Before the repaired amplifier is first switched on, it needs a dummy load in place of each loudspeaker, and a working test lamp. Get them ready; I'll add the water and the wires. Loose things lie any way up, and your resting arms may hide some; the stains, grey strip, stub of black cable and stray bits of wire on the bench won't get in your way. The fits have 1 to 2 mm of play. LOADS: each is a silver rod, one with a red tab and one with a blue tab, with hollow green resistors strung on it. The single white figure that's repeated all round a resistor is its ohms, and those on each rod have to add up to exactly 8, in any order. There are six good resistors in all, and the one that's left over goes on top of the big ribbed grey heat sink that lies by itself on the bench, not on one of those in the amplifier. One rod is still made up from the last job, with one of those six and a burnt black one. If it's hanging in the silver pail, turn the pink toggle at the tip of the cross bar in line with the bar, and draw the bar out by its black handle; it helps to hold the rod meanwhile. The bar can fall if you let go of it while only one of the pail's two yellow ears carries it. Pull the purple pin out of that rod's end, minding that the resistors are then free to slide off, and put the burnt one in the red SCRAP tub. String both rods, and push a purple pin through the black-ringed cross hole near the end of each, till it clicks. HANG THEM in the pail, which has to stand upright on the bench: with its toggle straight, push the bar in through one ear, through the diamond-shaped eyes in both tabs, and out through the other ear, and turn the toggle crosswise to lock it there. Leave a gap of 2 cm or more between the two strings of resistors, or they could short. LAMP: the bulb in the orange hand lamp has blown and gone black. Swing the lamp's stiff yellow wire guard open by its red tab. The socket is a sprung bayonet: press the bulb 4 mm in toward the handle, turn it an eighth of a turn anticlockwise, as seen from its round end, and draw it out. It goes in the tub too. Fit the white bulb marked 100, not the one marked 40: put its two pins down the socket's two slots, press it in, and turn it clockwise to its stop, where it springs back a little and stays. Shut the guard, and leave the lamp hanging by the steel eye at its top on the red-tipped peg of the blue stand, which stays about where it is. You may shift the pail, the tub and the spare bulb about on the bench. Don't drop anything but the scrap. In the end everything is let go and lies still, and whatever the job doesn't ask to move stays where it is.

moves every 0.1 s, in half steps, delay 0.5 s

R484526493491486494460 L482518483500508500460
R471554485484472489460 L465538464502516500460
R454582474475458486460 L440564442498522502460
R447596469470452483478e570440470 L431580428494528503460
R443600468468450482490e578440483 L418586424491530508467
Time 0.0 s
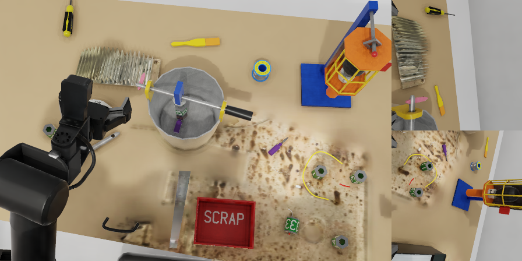C574 R617721270479559578596496529107e575703164 L456722338516557581597504477107e426719226

R444602464466448480500 L416586424490530510480
R447592469471452485500 L417582426490530510493
R452582473473458487500 L418580424487530509500
R465562478480470490500 L417578426484530511500
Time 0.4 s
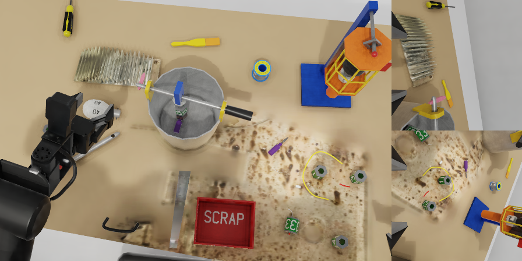C574 R610733267469571564586492551063e582698160 L449729331529554579593503463059e413714213

R472542483486478492500 L415574429484532513500
R486522492493488495500 L423564437484530511500
R494506499 L430556444480526512500
L448538461484520511500
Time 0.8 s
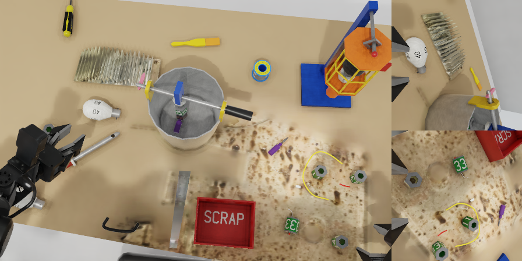C574 R600752261463586534562495578057e596689161 L434744316545559567581505441033e396699197

L460528473487514509500
L479516484493508503500
L493508493
L499504496
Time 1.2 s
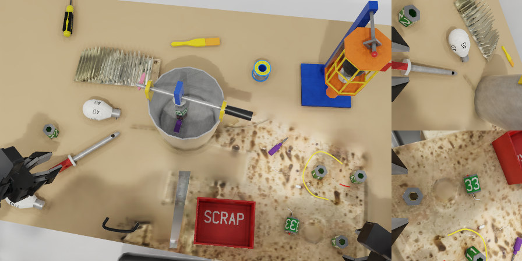C574 R596759259463590522551500586057e602687164 L419757302553570548564503424033e388689195

hold
hold
hold
R493520503500498502490 L510518508498500502490
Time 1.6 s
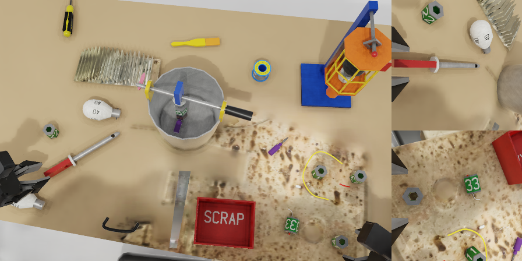C574 R596759259463590522551500586057e603687165 L413762298554575538557500418033e385685199

R485542509500498502490 L522534518498502502490
R483544509500498500493 L525532522500502500493
R483536509 L522526518
R485530509 L519522517
R487528507 L517522515
R493516503500500500460 L510512510500500500477
R498504502500500500460 L505504505500500500477
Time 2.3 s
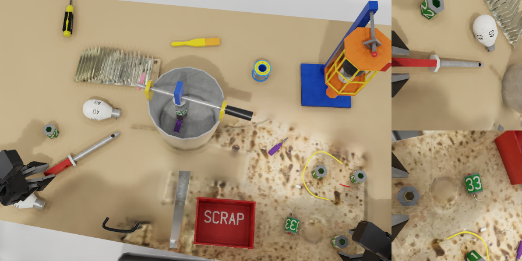C574 R594765260463590522550500587048e603689166 L415766299554576537557500418024e385687202

R500500502500500500466 L501500504500500500488
R500500500500500500473 L500500502500500500488
R500500500500500500473 L498500502500500500488
R500500500500500500473
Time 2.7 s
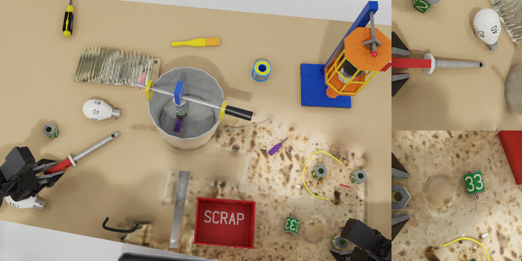C574 R591771261463590521550500587041e603691169 L419771302554576536556500417018e386690205

R500470500 L500466502
R498438500 L502434500
R462430513505500515490 L542424488510516490490
R425440523508500531490 L580436470517528482490
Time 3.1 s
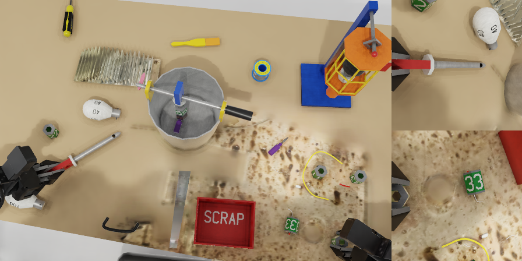C574 R591771261463590521549500587028e603692169 L419771302554576536556500417012e386690205

R404448531511500539490 L603450456518532476490
R395450536512498542490 L611454454519536474490
R389450536513496544490 L615456451519538474490
R391448537512496542490 L615454453521538473490
R390444533510494543490 L606456459521534473490
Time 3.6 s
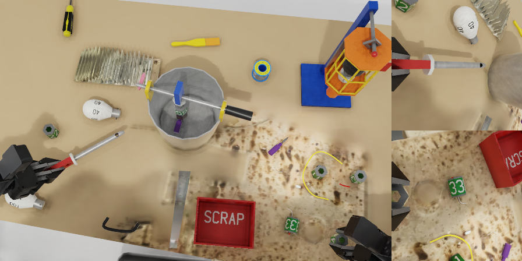C574 R586760262456587522549503587028e602691168 L425760301560572535550501413012e385687203

R390440533511494545490 L595462463517530474490
R392436533511492545490 L570472474513520481490
R396436530509492545490 L552478484511514486490
R398434530507490546490 L527486493507508493490
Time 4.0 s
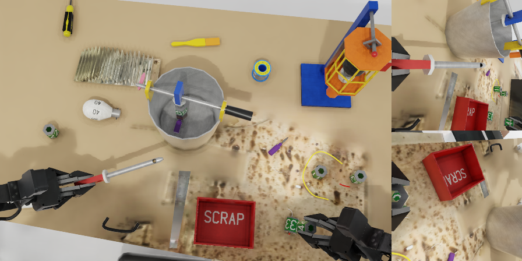C574 R564750269431567527546511588028e595698170 L448750291580555525525507404012e387689199

R398432530505488546490 L509496502
R410436528502488540490 L501498504
R421440523499488537490e482524546 L500496502
R440454518499490529490e497514539 L500498502
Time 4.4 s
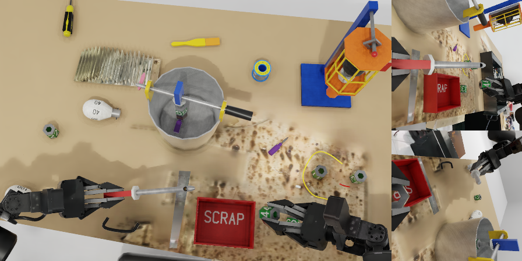C574 R541737275412540527536519591028e587707175 L465743283591539514508516402012e390694200

R458472512499490518490
R479486508500494510490
R493492503
R500498500
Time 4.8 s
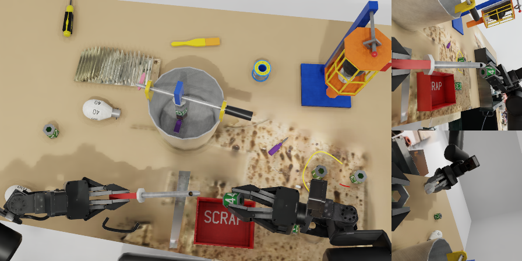C574 R522724281402510520522527594028e579714184 L467742283592537513506518402012e391695201

hold
hold
hold
hold
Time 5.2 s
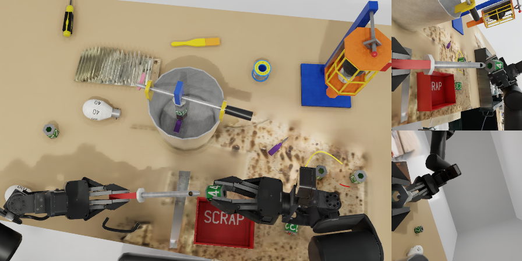C574 R514719283401499514513529595028e578716190 L467742283592537513506518402012e391695201

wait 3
R492504502
R482510503
R478512504
R480508504e520496508
R482506501e526494509
R484510499
R480508500
R478510502
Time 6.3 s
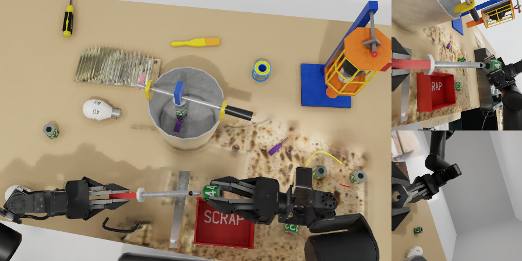C574 R513720283401498514513529595028e577716190 L467742283592537513506518402012e391695201

R468514502e504502509
R458518502e505502513
R455518498
R457518500
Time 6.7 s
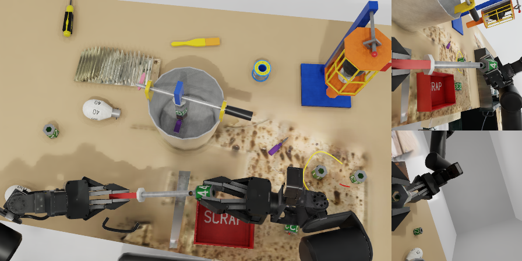C574 R509722283401498514513529595028e579716191 L467742283592537513506518402012e391695201

R468512502
R478508502e508500511
R488502502500500498514e518496511
R496502499500498498514
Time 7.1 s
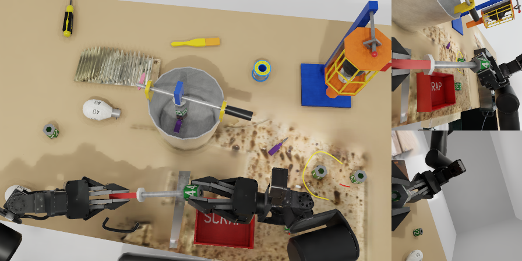C574 R502725283401498515513529595028e579717193 L467742283592537513506518402012e391695201

R498498500502500500512
R500500500
hold
hold
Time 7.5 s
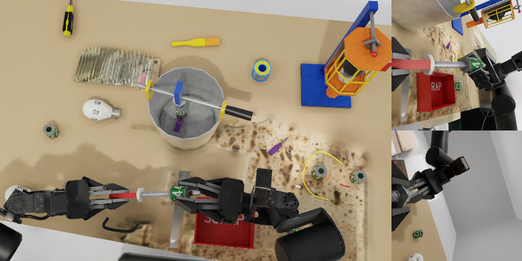C574 R496727284401498515513530595028e577717194 L467742283592537513506518402012e391695201

hold
hold
hold
hold
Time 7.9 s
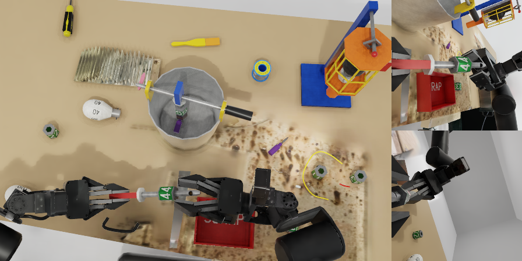C574 R496727284401498514513529595040e578717195 L467742283592537513506518402012e391695201

hold
hold
R534500496
R569500489
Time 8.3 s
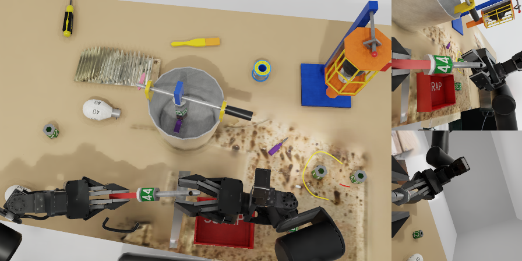C574 R496727284401498514513529595040e579717195 L467742283592537513506518402012e391695201

R592506490501500496516
R599508493501498494516
R614520509506494477510
R626534521509492462500
R632534530512492457500
R630536530510492457500
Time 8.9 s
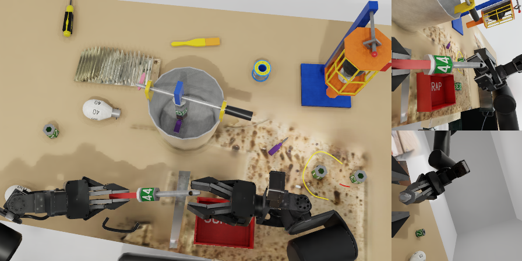C574 R505727282401498514513529595043e584715193 L467742283592537513506518402012e391695201

R632538530508494458500e550468529
R632538532508496458500e542470527
R630536532509496460500
R630536530506496458500
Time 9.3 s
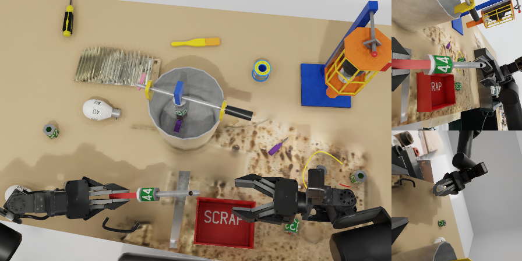C574 R528732283402517509513522597055e597709194 L467742283592537513506518402012e391695201

R632538530504498456500
R630538530504498458500
R628540528502496459500
R627540526502498459500
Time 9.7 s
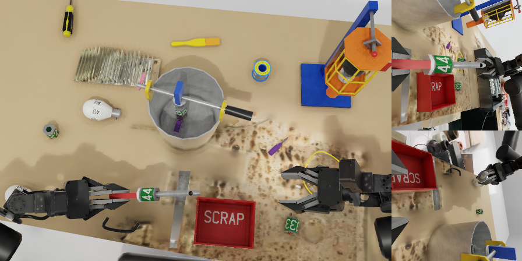C574 R555741288412546506513512598055e608702200 L467742283592537513506518402012e391695201

R617534526501500461500
R607532524499500465500
R579524521499500476500
R558516515499500482500
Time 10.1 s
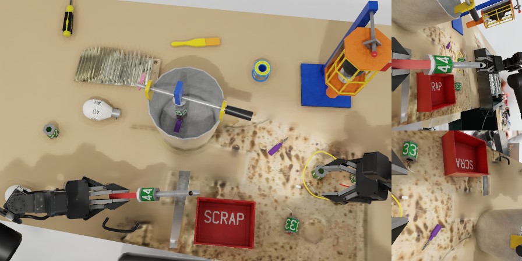C574 R583750294430572506513504599055e616695206 L467742283592537513506518402012e391695201

R527506511500500490500
R507498507
hold
hold
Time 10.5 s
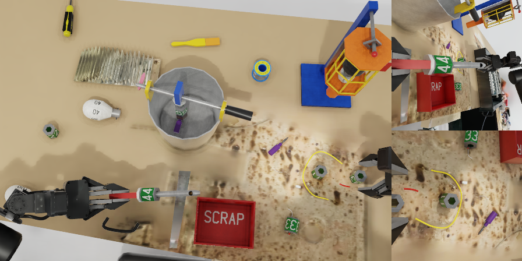C574 R606758298452588505512501599055e619690213 L467742283592537513506518402012e391695201

R490520502500506500491
R478540502502510500491
R473544497500506502493
R477536498
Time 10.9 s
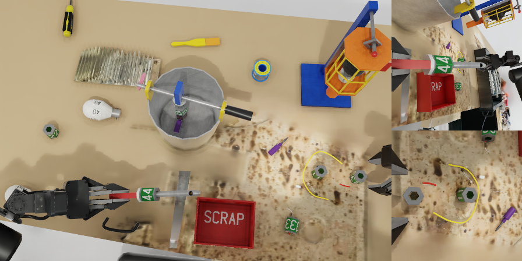C574 R611760300458590505512500599055e619690215 L467742283592537513506518402012e391695201

R484530501
R484526503
R493516503500502500460
R496506503500502502460
R498500502500500502467
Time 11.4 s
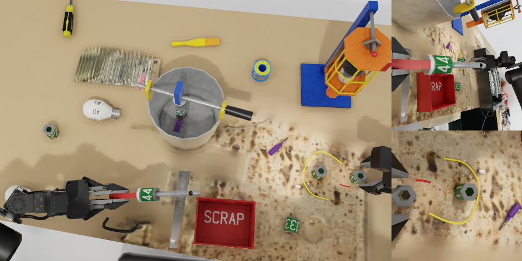C574 R608766300458591508517499599047e617692215 L467742283592537513506518402012e391695201

R498500502500500500473
R498500500500500500473
R498500500500500500473
hold
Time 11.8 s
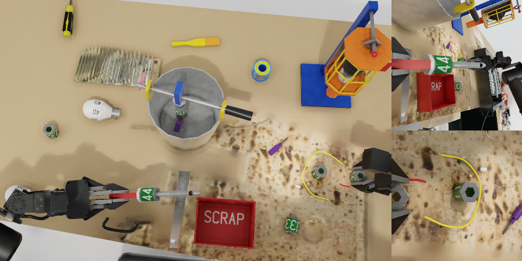C574 R606771300458591508517500599031e616694216 L467742283592537513506518402012e391695201

hold
R498466500
R496432501
R455422490503490518490
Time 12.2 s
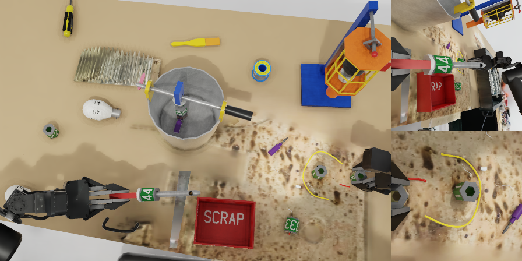C574 R606771300458590508517499599028e616694216 L467742283592537513506518402012e391695201

R412432476505480536490
R390444468506480542490
R382446470506480544490
R378448468507480546490
R379446472507484546490
R379444472504486544490
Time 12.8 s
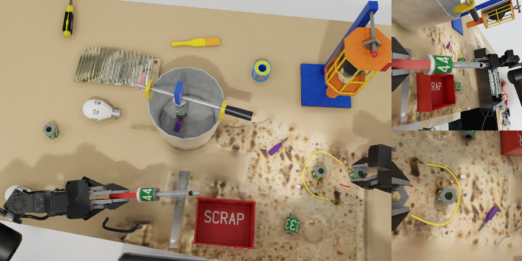C574 R599758299449586507513500599028e618692212 L467742283592537513506518402012e391695201

R377444475506486544490
R377444475506488544490
R375444473504490544490
R375444475507492546490
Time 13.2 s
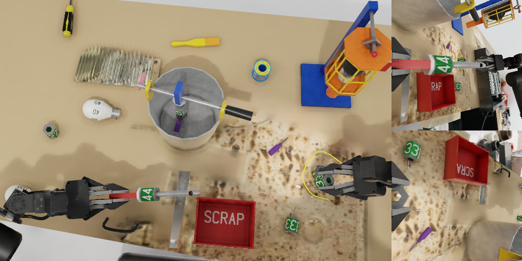C574 R574746293424565501499497600028e614696208 L467742283592537513506518402012e391695201

R375442477507492546490
R386446481506496540490
R395450484505498536490
R422462486503498528490
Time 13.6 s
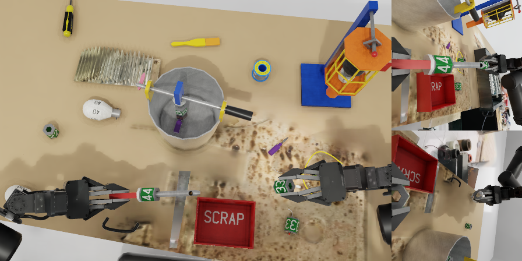C574 R549734288407537496492491599028e606704206 L467742283592537513506518402012e391695201

R443472491502500520490
R471486497500500510490
R489494498
hold
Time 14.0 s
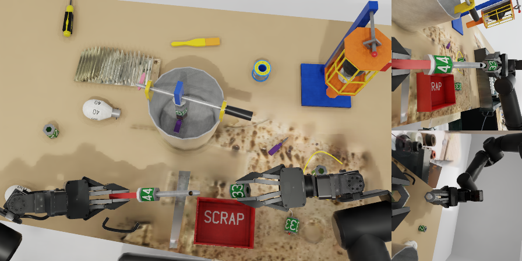C574 R524723284401508493492484598028e594712204 L467742283592537513506518402012e391695201

hold
R490502502502500498490
R480506504501502494490
R476506503
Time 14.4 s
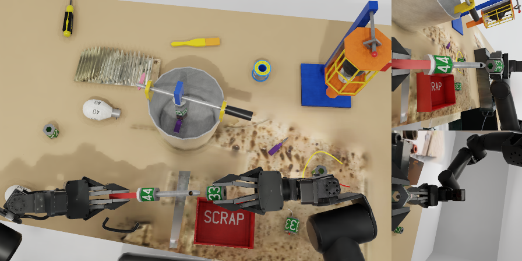C574 R514719282400497493494482598028e588715204 L467742283592537513506518402012e391695201

R480504500
R480506502
R480508502
R480506502
R480506502
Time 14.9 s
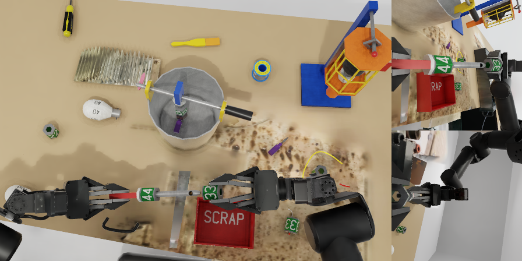C574 R512720283400500494494482598028e587715204 L467742283592537513506518402012e391695201

R468510502
R458516502
R453516501
R455516500
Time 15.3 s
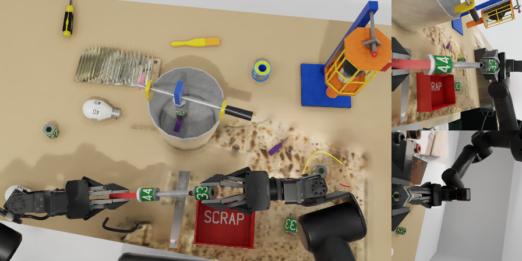C574 R508721283400500494494482598028e585716204 L467742283592537513506518402012e391695201

R465510501
R476506501e505500513
R488502502500500500514e515496513
R496500501502498498514
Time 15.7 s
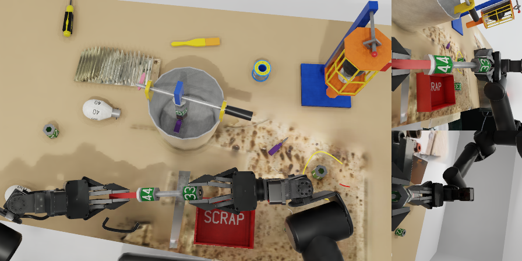C574 R501724283400500494494482598028e581718206 L467742283592537513507518402012e391695201

R498498500502500500512
hold
hold
hold
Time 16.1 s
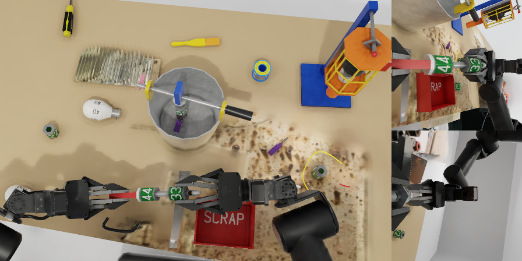C574 R495727283400500494494483598028e579718207 L467742283592537513507518402012e391695201

hold
R533500502
R564500504
R585506508499500496516
